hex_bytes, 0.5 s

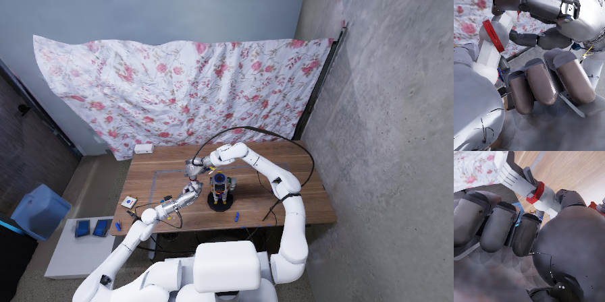R -181 927 629, -18 84 51, 98 17 7, 25, tips -44 -138 235, -45 -175 240, -20 -140 138, -1 -142 133, 16 -149 128. L -181 966 589, 1 -12 99, 93 -37 -5, 27, tips -84 144 212, -85 186 218, -43 152 124, -25 150 119, -8 162 111. Camera 1284, 1 76 65, 100 -1 0

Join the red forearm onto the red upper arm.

8007C48099697EA58FFFF8008008008008008008008008008008008008008008008147E87F86E17427C9FFF800800800800800800800800800800800800800800800
